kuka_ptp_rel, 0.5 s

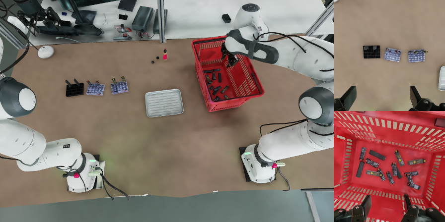R joints 5 -3 13 -121 1 118 88, 505 -354 298, 0 0 -100, -94 -35 0, 59. L joints 10 4 -10 -78 1 81 -4, 556 552 531, -1 -1 -100, 10 -99 1, 88. Camera -175 15 1166, 41 -1 -91, -5 -100 -1

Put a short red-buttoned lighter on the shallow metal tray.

R: PTP_REL {A1 0.23, A2 0.37, A3 0.28, A4 -0.14, A5 -0.20, A6 0.28, A7 6.00}
R: GRIP(59.6)
